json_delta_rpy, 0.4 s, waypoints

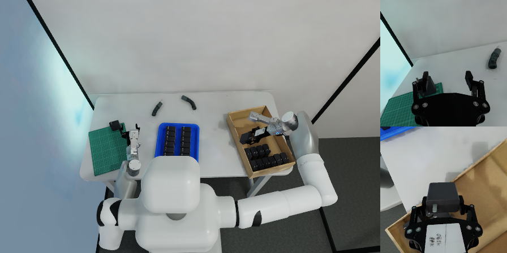R 433 -355 159, 16 56 -82, 93 -36 -7, 56. L 512 299 131, 97 24 -1, 22 -93 -30, 69. Camera -164 -40 1218, 53 0 -85, 0 -100 0

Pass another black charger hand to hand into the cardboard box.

{"right": {"position": {"x": -4.9, "y": -113.7, "z": -15.6}, "rotation": {"roll": -21.1, "pitch": -3.6, "yaw": 17.5}, "grip": 0.60}, "left": {"position": {"x": 7.1, "y": 72.9, "z": -31.9}, "rotation": {"roll": -14.4, "pitch": 8.6, "yaw": 5.5}}}
